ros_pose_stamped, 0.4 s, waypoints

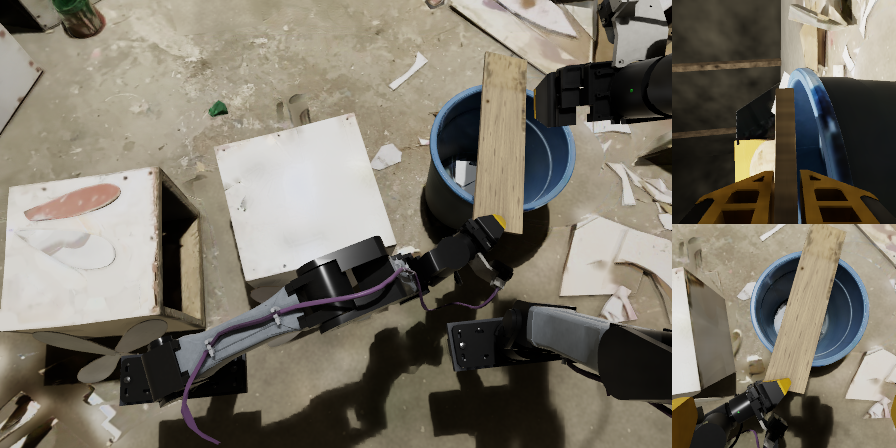R 277 -320 685, 47 1 -88, 2 -100 0, 93. L 223 -321 326, 47 -87 -13, -5 13 -99, 9. Camera -3 15 1169, 29 -2 -96, -10 -100 -1
right_pose: {position: {x: 0.2765, y: -0.3205, z: 0.6849}, orientation: {x: -0.970, y: -0.007, z: -0.243, w: 0.002}}
right_gripper: {position: 0.0930}
left_pose: {position: {x: 0.2228, y: -0.3212, z: 0.3257}, orientation: {x: -0.178, y: 0.732, z: -0.637, w: 0.165}}
left_gripper: {position: 0.0089}

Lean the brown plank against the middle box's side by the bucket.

right_pose: {position: {x: 0.2764, y: -0.3203, z: 0.6850}, orientation: {x: -0.970, y: -0.007, z: -0.243, w: 0.003}}
left_pose: {position: {x: 0.2283, y: -0.3239, z: 0.3643}, orientation: {x: -0.187, y: 0.711, z: -0.655, w: 0.174}}
left_gripper: {position: 0.0000}
